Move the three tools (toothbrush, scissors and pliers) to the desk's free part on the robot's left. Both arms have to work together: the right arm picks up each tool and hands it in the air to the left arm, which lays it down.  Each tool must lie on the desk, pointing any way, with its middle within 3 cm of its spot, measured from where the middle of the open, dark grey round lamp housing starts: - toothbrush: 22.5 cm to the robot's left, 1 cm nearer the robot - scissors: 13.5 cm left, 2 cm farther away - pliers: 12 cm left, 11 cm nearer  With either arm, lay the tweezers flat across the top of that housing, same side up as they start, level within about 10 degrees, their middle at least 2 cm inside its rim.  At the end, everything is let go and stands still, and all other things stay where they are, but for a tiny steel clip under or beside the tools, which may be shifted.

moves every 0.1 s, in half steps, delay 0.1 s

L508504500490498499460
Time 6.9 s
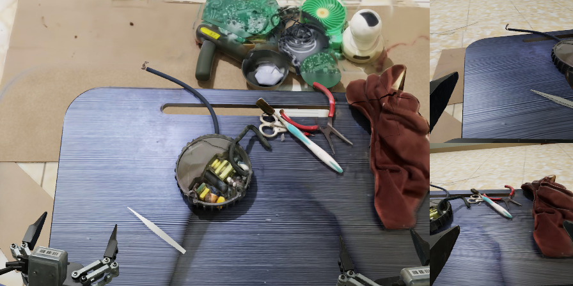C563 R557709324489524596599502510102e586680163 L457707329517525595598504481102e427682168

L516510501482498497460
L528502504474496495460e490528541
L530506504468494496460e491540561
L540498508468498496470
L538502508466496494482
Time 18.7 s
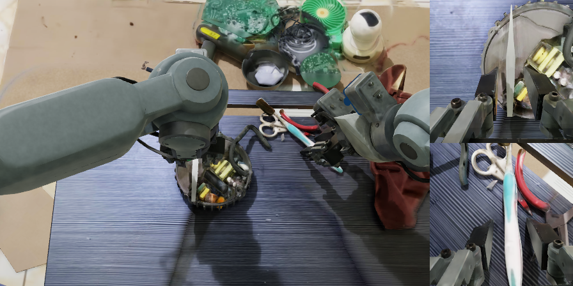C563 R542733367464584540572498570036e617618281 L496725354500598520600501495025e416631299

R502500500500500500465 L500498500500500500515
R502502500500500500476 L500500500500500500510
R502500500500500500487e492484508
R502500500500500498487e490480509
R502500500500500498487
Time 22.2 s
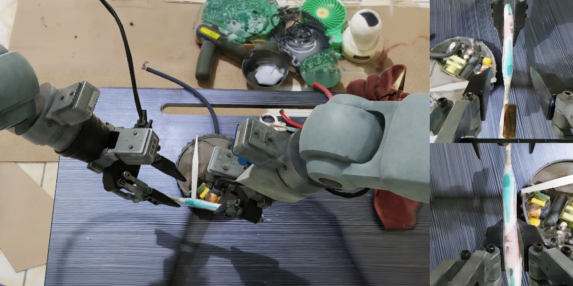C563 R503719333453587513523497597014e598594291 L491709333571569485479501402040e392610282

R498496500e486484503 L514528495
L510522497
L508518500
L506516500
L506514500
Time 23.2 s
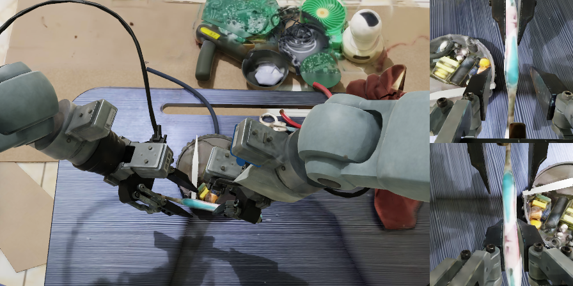C563 R503718333453587513522497597014e596592291 L495717332571568485478501402040e394614285

hold
hold
hold
hold
L500500502500500500461
L500500502500500500461
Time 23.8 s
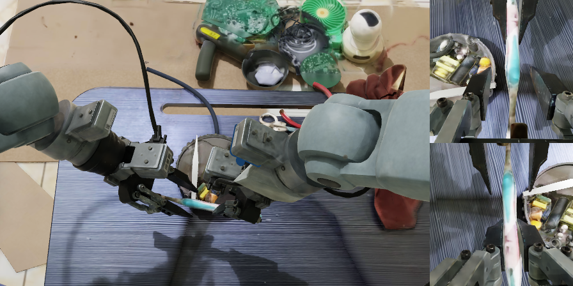C563 R503718333453587513522497597014e595591291 L495717333571568485478501402034e394615286

L500500500500500500473
L500498500500500500487
L500498502500500500486
L500500500500500500486
R498502498500498500519 L500498502
R498500498500498500519
R500500500500500500516
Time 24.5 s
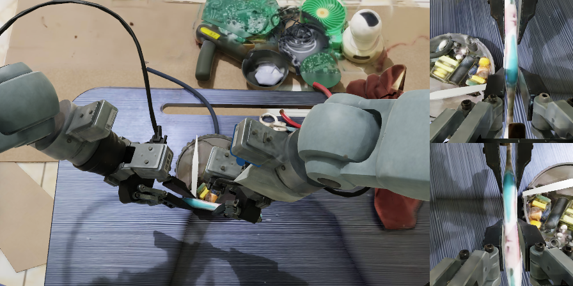C563 R502718332453587513522497598021e595590291 L495717332571569485478501402015e394615286

R502502504500502500505
R506484502 L484500505500494500490
R512466501 L466500508500490500490
R529464524502506498500 L458502510500476500490
R540474544502512498500 L462504510500466500490
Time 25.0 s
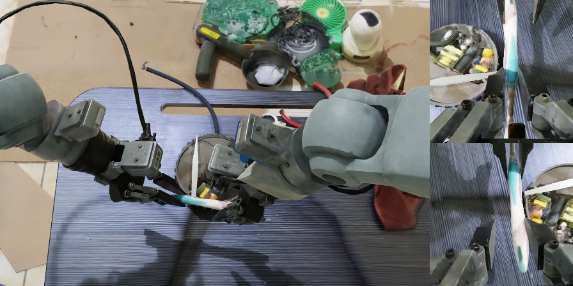C563 R504714332453587512522498597031e597588290 L491717335572569490484502401015e392615283

R547492562502516498500 L456508504498464500490
R550504567502518498500 L452508507498464498490
R532506544500512500500 L470504502498480498490e470512462
R532510540500510500500 L476504499498480500490e474514463
R539514554500514498500 L474504507500470500490
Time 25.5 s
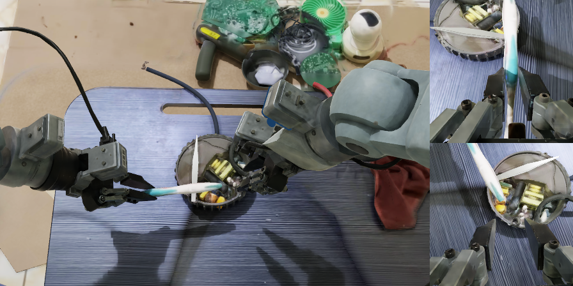C563 R513713343455588517532498595031e599588288 L480719338572569510513501401015e381616271

R532510544502512498500 L480504501500478498490
R532508544502512498500 L484504497498480498490
R539512552500514498500 L470504508500468500490
R532510542500512498500 L478504501500478500490
R532510542502512498500 L484504495498480498490
